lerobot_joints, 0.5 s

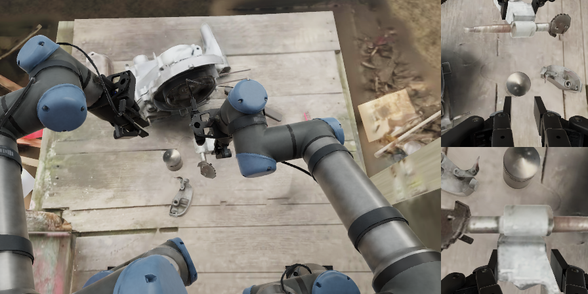R joints 101 -90 123 -128 -75 -92, 405 21 130, 4 26 -96, 97 21 10, 54. L joints -64 -82 -111 -95 68 113, 407 204 230, -10 -45 -89, -99 -6 14, 25. Camera 72 1 979, 35 0 -94, 0 -100 0
{"right_j1.pos": 100.8, "right_j2.pos": -90.2, "right_j3.pos": 123.2, "right_j4.pos": -128.1, "right_j5.pos": -75.0, "right_j6.pos": -91.9, "right_grip.pos": 61, "left_j1.pos": -64.2, "left_j2.pos": -81.7, "left_j3.pos": -111.3, "left_j4.pos": -94.9, "left_j5.pos": 68.4, "left_j6.pos": 113.3, "left_grip.pos": 29}

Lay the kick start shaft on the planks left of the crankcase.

{"right_j1.pos": 98.3, "right_j2.pos": -95.5, "right_j3.pos": 127.5, "right_j4.pos": -131.5, "right_j5.pos": -63.1, "right_j6.pos": -137.2, "right_grip.pos": 16, "left_j1.pos": -66.5, "left_j2.pos": -72.4, "left_j3.pos": -115.1, "left_j4.pos": -101.0, "left_j5.pos": 64.4, "left_j6.pos": 127.5, "left_grip.pos": 29}
